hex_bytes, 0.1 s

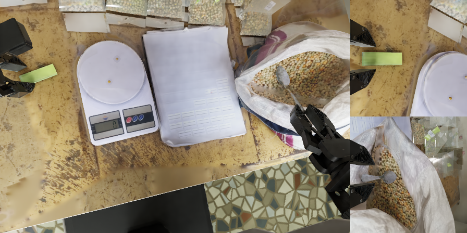R 477 581 111, -3 62 79, 100 -1 4, 33. L -146 689 176, 36 91 18, 44 0 -90, 41. Camera 712, 27 95 14, 96 -27 0

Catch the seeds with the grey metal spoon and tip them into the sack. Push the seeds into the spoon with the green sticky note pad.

7F37FC813800800800B4F7F8802815800800800A0B
